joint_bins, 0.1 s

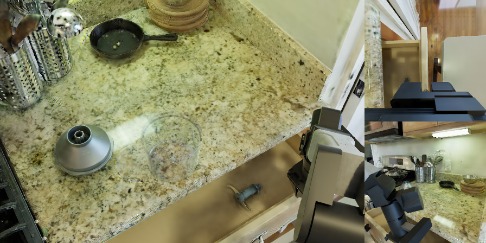R joints -48 91 47 -31 8 40, 188 -202 -6, 8 -30 -95, -100 -3 -7, 0. Camera -77 254 850, 53 -31 -79, -50 -87 0

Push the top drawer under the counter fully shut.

126 126 125 129 128 126 0
